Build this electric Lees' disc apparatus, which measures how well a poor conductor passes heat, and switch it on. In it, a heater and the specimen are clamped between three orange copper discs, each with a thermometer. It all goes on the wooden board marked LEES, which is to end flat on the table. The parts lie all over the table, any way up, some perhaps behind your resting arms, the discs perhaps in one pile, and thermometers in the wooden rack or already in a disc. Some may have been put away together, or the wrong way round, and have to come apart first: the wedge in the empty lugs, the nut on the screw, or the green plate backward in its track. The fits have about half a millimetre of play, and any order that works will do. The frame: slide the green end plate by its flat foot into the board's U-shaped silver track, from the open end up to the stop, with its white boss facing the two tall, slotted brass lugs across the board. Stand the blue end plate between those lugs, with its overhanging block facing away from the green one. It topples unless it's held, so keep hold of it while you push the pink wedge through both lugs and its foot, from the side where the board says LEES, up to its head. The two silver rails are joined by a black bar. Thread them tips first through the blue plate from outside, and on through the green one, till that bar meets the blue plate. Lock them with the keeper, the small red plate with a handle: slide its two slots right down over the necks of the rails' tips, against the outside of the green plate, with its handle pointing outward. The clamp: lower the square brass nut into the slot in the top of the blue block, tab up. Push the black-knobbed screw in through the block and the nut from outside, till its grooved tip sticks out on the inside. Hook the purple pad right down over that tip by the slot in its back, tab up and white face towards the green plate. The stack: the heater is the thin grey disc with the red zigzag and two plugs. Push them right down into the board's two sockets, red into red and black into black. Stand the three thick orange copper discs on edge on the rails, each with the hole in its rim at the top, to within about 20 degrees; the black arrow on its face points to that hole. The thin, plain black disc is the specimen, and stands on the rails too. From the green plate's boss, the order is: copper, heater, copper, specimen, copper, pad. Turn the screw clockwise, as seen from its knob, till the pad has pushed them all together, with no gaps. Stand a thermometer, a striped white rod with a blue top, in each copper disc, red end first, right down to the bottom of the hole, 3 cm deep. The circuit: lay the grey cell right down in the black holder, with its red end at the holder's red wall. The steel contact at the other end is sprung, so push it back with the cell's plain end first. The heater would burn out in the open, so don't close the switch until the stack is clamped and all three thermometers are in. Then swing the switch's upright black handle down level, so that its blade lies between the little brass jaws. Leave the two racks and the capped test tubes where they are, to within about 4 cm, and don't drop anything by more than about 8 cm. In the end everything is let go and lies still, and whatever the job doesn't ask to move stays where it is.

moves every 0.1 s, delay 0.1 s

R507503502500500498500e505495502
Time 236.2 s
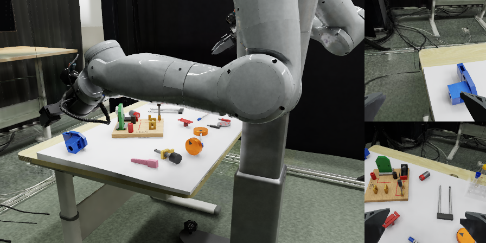C519 R529537548419558502503501600080e618510480 L419567438434558547557499582079e531530367

R525509508500499491500e517483508
R548515516501499483500e530466517
R564516522501497478500e537450524
R570512524501496475500e535440529
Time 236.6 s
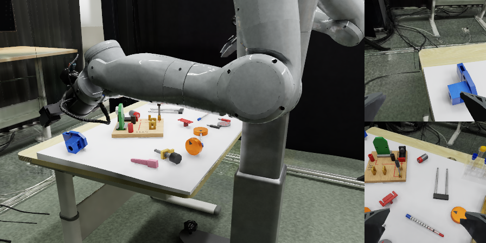C519 R544541553431572501501500600080e625501485 L419567438434558547557499582079e531530367

R566505524501495475500e528437533
R553500521501493477500e518441532
R538498517500494482500e509452529
R521498510499496489500e503470519
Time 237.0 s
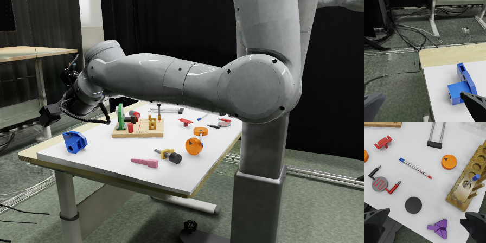C519 R565542562456590498493499600080e633481495 L419567438434558547557499582079e531530367

R510499504500498495500e501487508
R502500501
hold
hold
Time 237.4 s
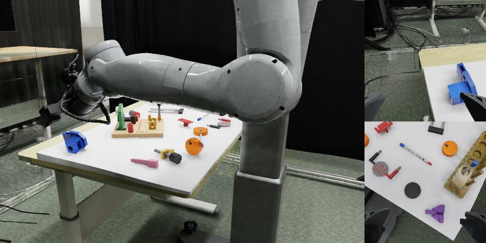C519 R567541563460591497492500600080e634476499 L419567438434558547557499582079e531529366

hold
L500499497500501500500e500499496
L502497489499504501500e499496486
L505492478497508502500e499491471
L509486470495512502500e497485459
L514480469494516502500e495478450
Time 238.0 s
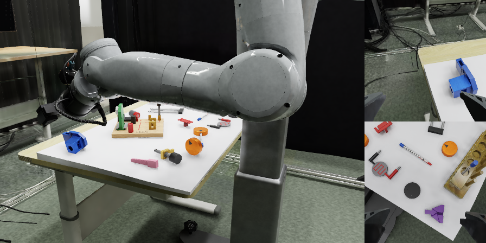C519 R567541563460591497492500600080e634476499 L421565432439559553566502575079e530525357

L521475472493521502500e492470446
L531471477492525501500e489462444
L541469484490529500500e486456447
L551470492489532499500e482452452
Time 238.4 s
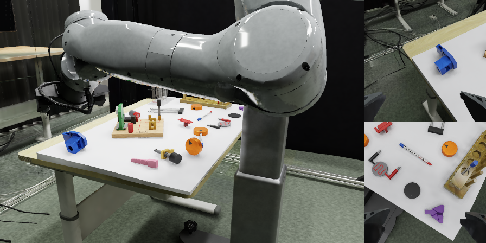C519 R567541563460591497492500600080e634476499 L437552423464566566591509541079e524509335

L558473496489533497500e478450459
L562478497489532495500e477451468
L561483497489530494500e476456477
L555487496490525494500e478463484
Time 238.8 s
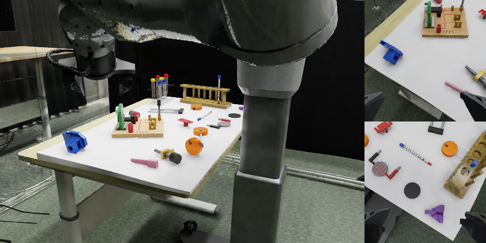C519 R567541563460591497492500600080e634476499 L459545422495576564600505501079e517494323

L543491495492520496500e483472490
L527495496495512497500e490483495
L511498499498505499500e496493498
L503499500
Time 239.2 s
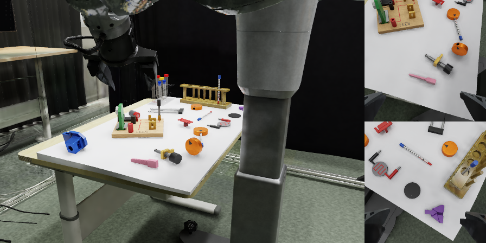C519 R567541563460591497492500600080e634476499 L471542420510581558598500483079e512486320

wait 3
L499501501500499500500e501501500
L496504504502498500500e502503501
L492508508504495501500e503507502
L489512511506493501500e505511504
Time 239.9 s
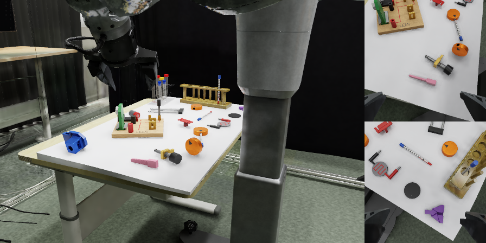C519 R567541563460591497492500600080e634476499 L469543422507580560599502486079e512487320

L488516515507491501500e506515505
L485519519508489501500e506519508
L485522523509488500500e506521510
L486525526510487500500e505523512
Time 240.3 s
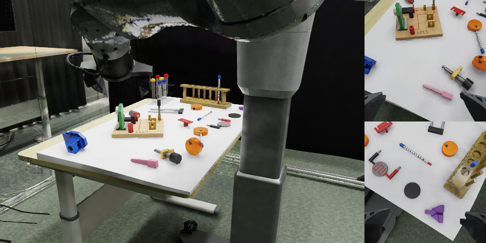C519 R567541563460591497492500600080e634476499 L462550429496572569600505501079e514493323

L488527528510486500500e506524513
L491528531510485500500e505526516
L495528534509485500500e504526518
L501528536509486499500e502527520
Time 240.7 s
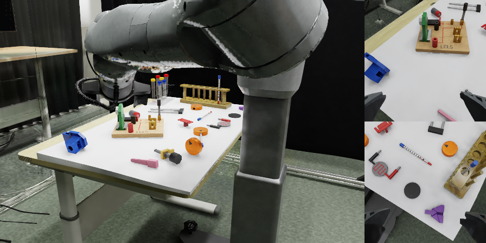C519 R567541563460591497492500600080e634476499 L457561441478562575597506523079e516503329

L505527538508487499500e501526522
L509526538507488499500e499525524
L513523539506489499500e498524525
L518522538505490499500e497522525
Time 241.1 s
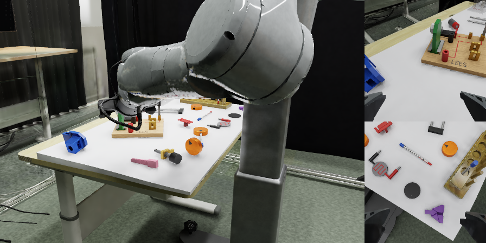C519 R567541563460591497492500600080e634476499 L459572458462553576590502544079e516514339

L520518536504491499500e496520525
L523516533503493499500e495517524
L523512530502494500500e495515523
L522510526501495500500e495512521
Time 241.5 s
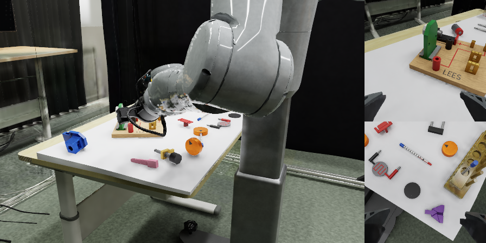C519 R567541563460591497492500600080e634476499 L467577469453550573584501554079e514520347

L520508522501496500500e495510518
L517506517501497500500e496507515
L513504512e497505511
L508502507500499501500e498503506
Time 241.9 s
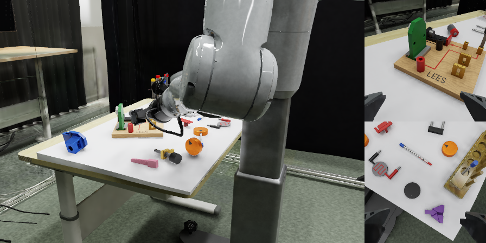C519 R567541563460591497492500600080e634476499 L473579475451550571582500557079e513523352

L503501503e499501503
L502501502
hold
hold
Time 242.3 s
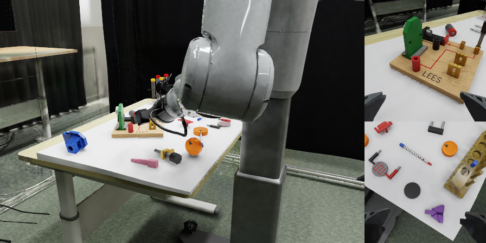C519 R567541563460591497492500600080e634476499 L473579476450549571582501558079e513524354

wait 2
R500501499e500501500
R497503498499500501500e499503500
R493507497499499502500e498507501
R489511496498498503500e497510502
R485514494498498504500e495513502
R481517492497497505500e494517502
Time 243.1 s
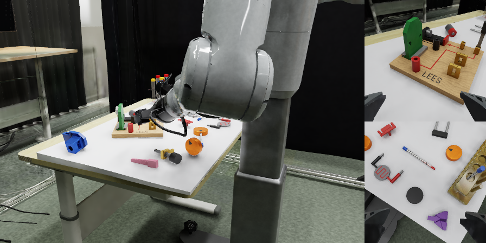C519 R563545561456590494489501599080e632480500 L473579476449549571582501558079e513524354

R476520489497496506500e492520503
R470522487497496507500e490522504
R465522485497495508500e488524505
R460523482496493509500e485526506
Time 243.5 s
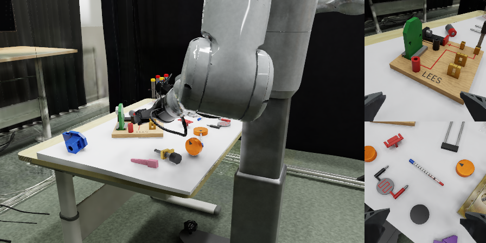C519 R552554556449585487482504598080e629488501 L473579476449549571582501558079e513524354

R455522480496492509500e482527508
R449521477496491510500e480528509
R444518474497490510500e477528510
R441516470498489510500e474527510
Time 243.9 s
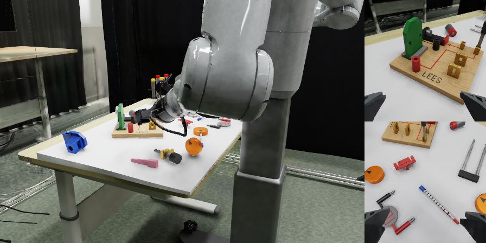C519 R532563546441577476469506595080e621498504 L473579476449549571582501558079e513524354

R437512467498487511500e471526512
R435509464498486512500e468525513
R434505462499485512500e465523514
R434502459501484511500e463521515
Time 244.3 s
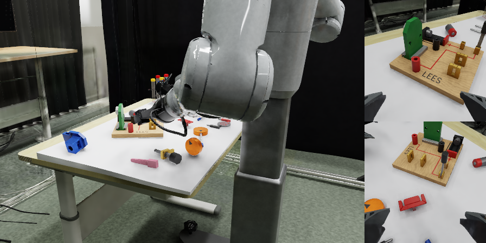C519 R504567530435565461448500585080e607508510 L473579476449549571582501558079e513524354

R434497457502483511500e460518517
R436493455503482512500e459514517
R440491454504481512500e457511518
R445490453505480511500e456507518
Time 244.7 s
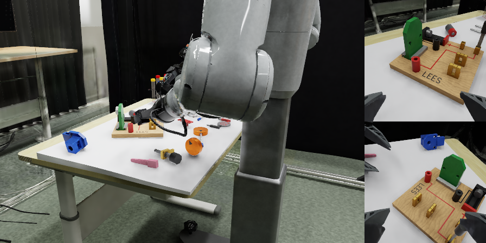C519 R482565513437558449431488571080e594513515 L473579476449549571582501558079e513524354

R449488454506480510500e455503518
R454488456508480510500e455499518
R459488459509480510500e456495518
R466489462510480509500e457491518
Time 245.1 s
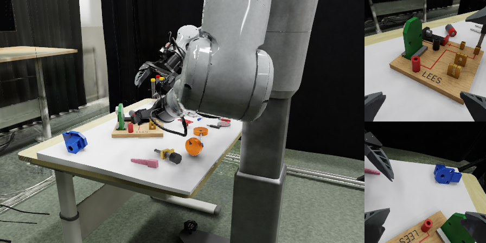C519 R464561495445555437417471547080e577513522 L473579476449549571582501558079e513524354

R471491467512480509500e458487518
R476494472513481508500e460484517
R480496478513482507500e461481516
R484498485514482506500e464478515
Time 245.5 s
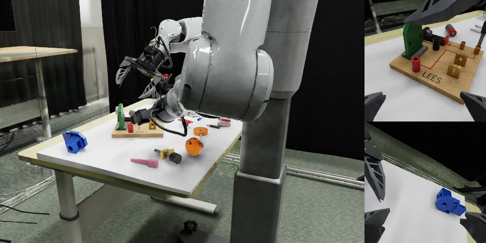C519 R455559481458561433412455514080e560507529 L473579476449549571582501558079e513524354

R487501492515483506500e466475514
R489502499515484505500e469473513
R493503507515485504500e472471512
R493503514516487504500e476470511
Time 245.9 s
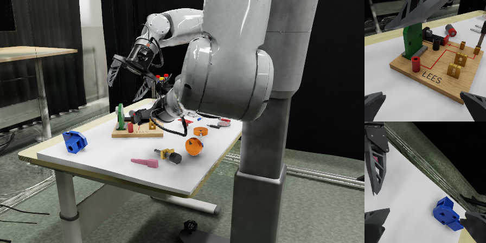C519 R451561480468572438416449484080e549497534 L473579476449549571582501558079e513524354

R495504520516488503500e479470510
R496503524515488502500e481470508
R496502529515490502500e484470508
R497501532515492502500e487471507
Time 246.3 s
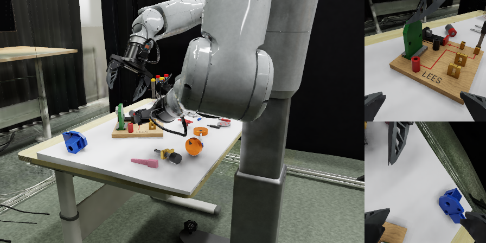C519 R451562488474581448421451463080e542487537 L473579476449549571582501558079e513524354

R499500535514493501500e489472506
R499498537513494500500e491473505
R499497536512495500500e492475504
R499496534511495500500e494477503
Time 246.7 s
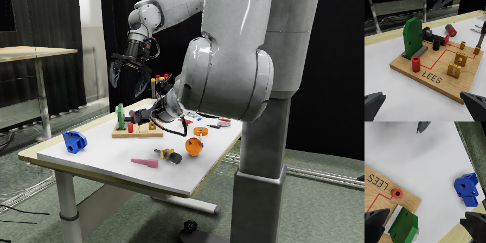C519 R451562502479590462426460446080e538476539 L473579476449549571582501558079e513524354

R500495533510496500500e496480502
R499494530508497500500e497483502
R500495526507498500500e498485502
R500496522506499500500e499488501
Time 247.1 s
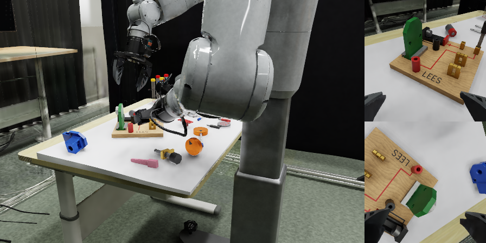C519 R452561512481593470428466440080e537470540 L473579476449549571582501558079e513524354

R500496515504499500500e499491501
R499497510e500495500
R499498505e500498500
R499499503
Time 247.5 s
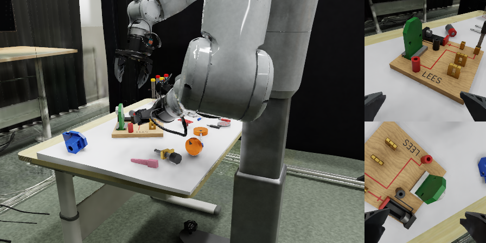C519 R452560515481594473429468438080e536467540 L473579476449549571582501558079e513524354

R499500502
R499500502
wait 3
R498502498501498501500e497499499
R493507491503493502500e488497494
R489513481505486502500e476494488
R486517475507479502500e466491480
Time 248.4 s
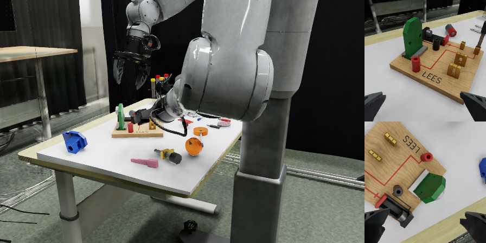C519 R449563512481595474436468430080e531466537 L473579476449549571582501558079e513524354

R487519474509473502500e461487474
R491518479511470500500e459484469
R495514486513470498500e460481464
R496508496514471497500e464480462
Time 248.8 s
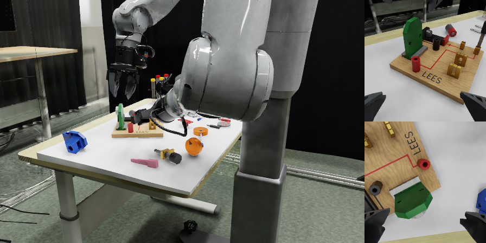C519 R446570502490598481470479407080e517461526 L473579476449549571582501558079e513524354

R497502505514473496500e470480462
R497497512514478495500e476483466
R497494513512484496500e483486473
R497494509507490498500e490491483
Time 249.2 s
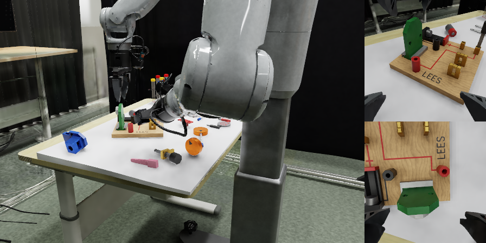C519 R445570505500600496501496400080e507455514 L473579476449549571582501558079e513524354

R499497505503496499500e496495493
R499499503
hold
hold
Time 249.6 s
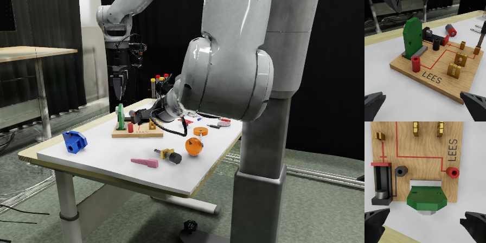C519 R445569506501600499505499400080e505454511 L473579476449549571582501558079e513524354

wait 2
R501506499500500500492
R501512499500500500492
R501516499500500500495
R501511499
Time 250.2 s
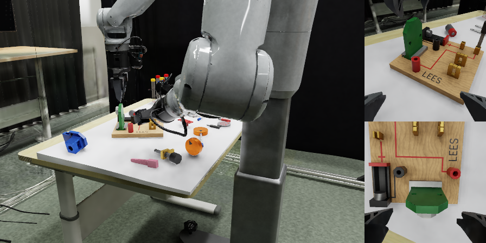C519 R445573506501600499505499400073e505455510 L473579476449549571582501558079e513524354

R501510499e496503493
R500511500e495503491
R501512501
R501511500
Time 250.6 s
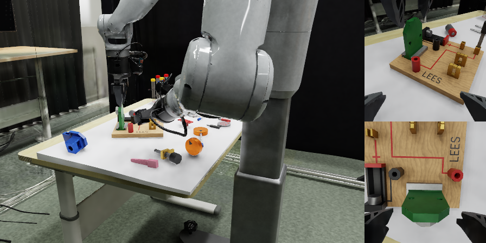C519 R445577506501600499505499400073e504458508 L473579476449549571582501558079e513524354

R501509499
R500508499
R500508500
R500508500
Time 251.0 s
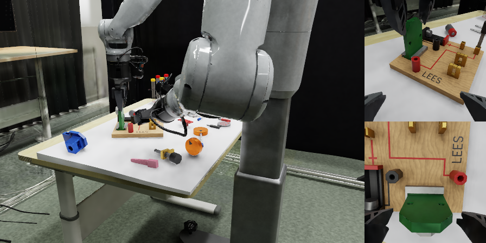C519 R445581506501600499505499400073e503461507 L473579476449549571582501558079e513524354

R500507500e497502494
R500506499e497501493
R500504501
R500504501
